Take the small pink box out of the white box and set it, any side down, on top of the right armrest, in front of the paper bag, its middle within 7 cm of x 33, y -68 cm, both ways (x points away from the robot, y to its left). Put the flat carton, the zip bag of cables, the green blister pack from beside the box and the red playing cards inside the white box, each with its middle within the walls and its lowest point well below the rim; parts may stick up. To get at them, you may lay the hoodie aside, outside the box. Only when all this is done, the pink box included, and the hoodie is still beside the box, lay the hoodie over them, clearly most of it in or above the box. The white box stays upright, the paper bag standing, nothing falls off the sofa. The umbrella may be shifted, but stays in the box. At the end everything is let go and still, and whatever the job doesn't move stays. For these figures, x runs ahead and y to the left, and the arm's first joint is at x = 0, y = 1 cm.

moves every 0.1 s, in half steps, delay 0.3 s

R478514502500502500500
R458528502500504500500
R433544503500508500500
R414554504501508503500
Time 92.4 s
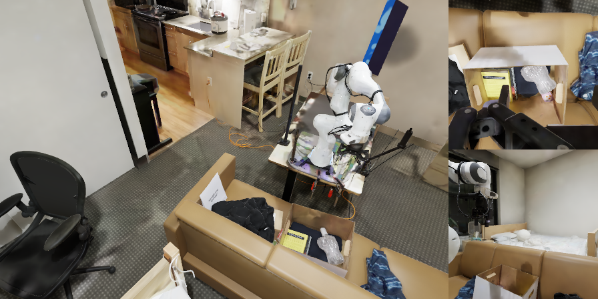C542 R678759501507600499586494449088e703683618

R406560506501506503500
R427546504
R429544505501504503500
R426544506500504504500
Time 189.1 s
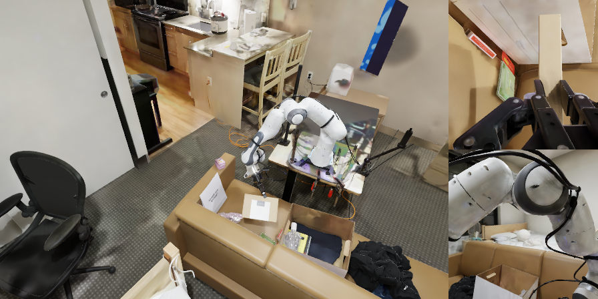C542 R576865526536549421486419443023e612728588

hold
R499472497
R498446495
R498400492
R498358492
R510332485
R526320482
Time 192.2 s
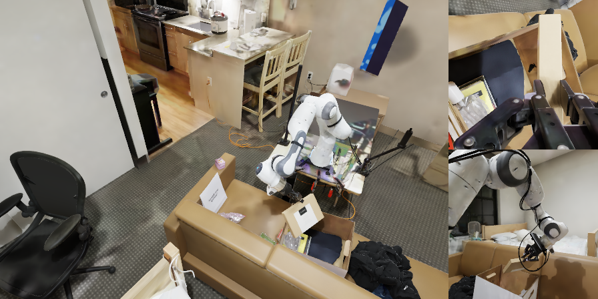C542 R620815479576564487540439432023e637704559

R553498435513460498490
R537502447511468497490
R540518446510472498490
R542530447508474498490
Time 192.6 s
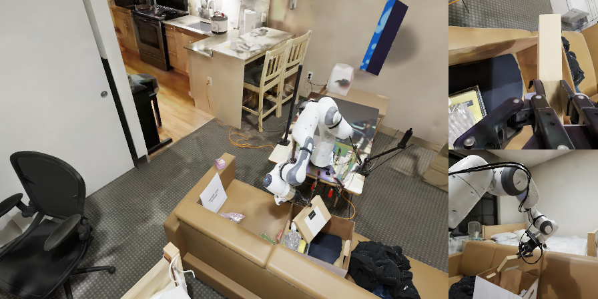C542 R629813470576564505552443436022e638710551

R534530457506480497490
R534546462504488497490
R534562470502494496490
R534574475
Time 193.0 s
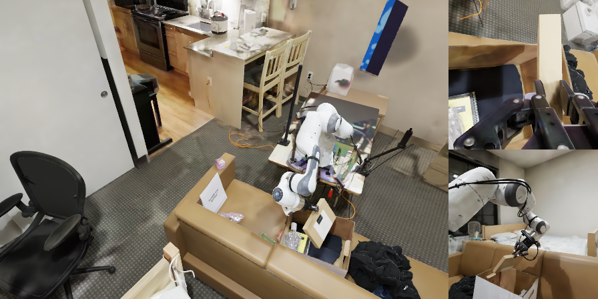C542 R636815464574564520561447442022e638718543

R525560479
R524566481
R523572483
R525582484
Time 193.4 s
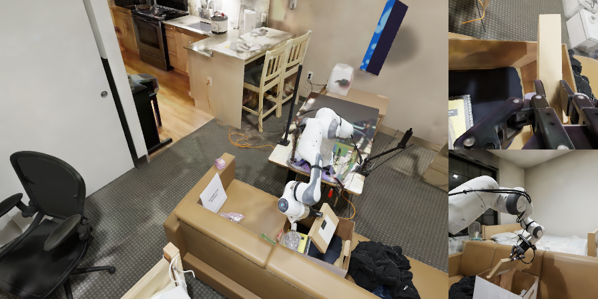C542 R642824460575562525563447443022e639725537

R521568486
R527572487
R533574486495498502490
R540582485495498502490
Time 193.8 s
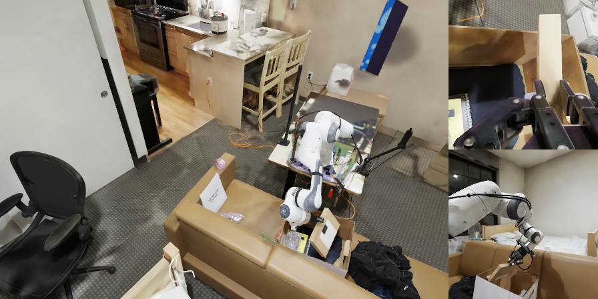C542 R646834459575562525562447442022e638730535

R533566488495496502490
R539566487495496502490
R542568484493496501490
R547574480493498501490
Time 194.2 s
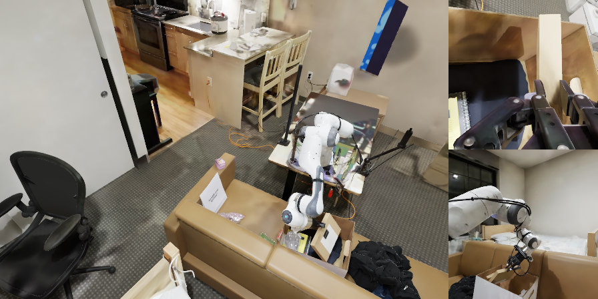C542 R651845458575562524562448442022e639735532

R538560484494498499490
R541564483494498499490
R543568480494498499490
R537560477494498499490
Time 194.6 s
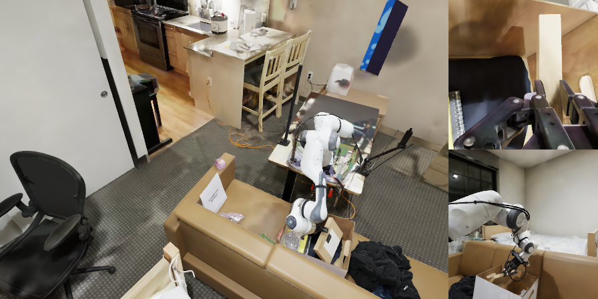C542 R657855457574562525563448442022e640740529

R526566485492500498490
R514572494492500498490
R498564504492500498490
R485554510492498498490
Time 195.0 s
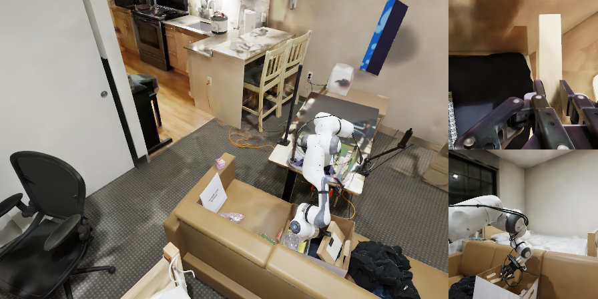C542 R663864456574562526564449442022e642746527

R475548514492498498515
R468548517496500500515
R464564526497500501525
R467572528496500500518
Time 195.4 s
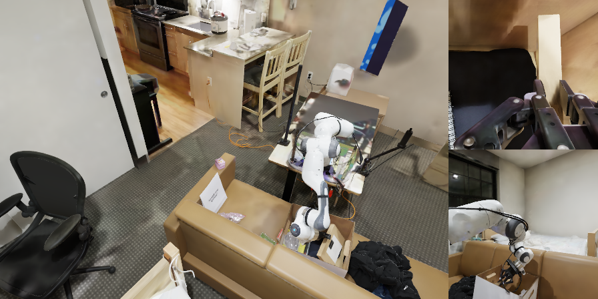C542 R664872457574562525563447443022e642751526

R477566522494498499508
R483558516494498499507
R486548509493496501507
R488540505493496501505
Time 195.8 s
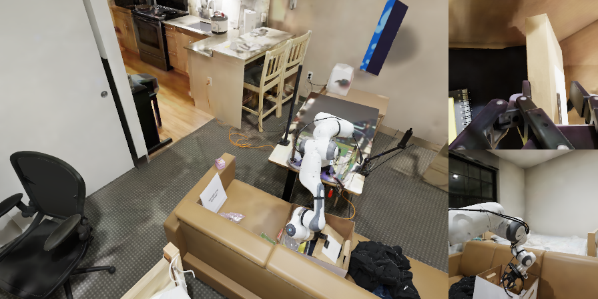C542 R660879461575562525562448441047e641755526

R488534505493496501500
R489532503493496501500
R488530505493496501500
R488530505493496501500
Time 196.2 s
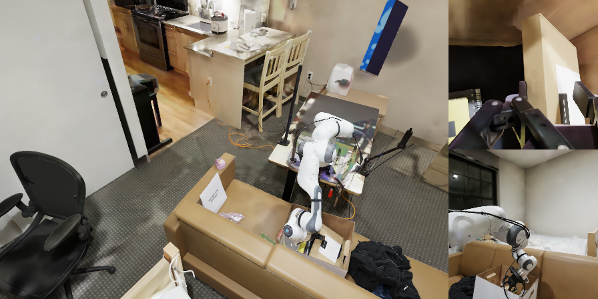C542 R658884463575562525562448441054e640759527

R490530506493496501500
R491526504493498501500
R493522501493498501500
R494516499493498501500
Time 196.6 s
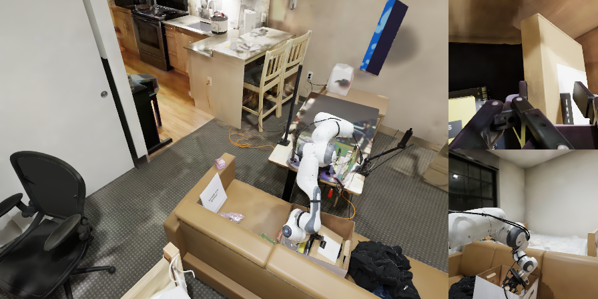C542 R657887464575562525562448441054e640761527

R494514499493496501500
R494514499493496501500
R496514500493496501500
R496514503494498499500
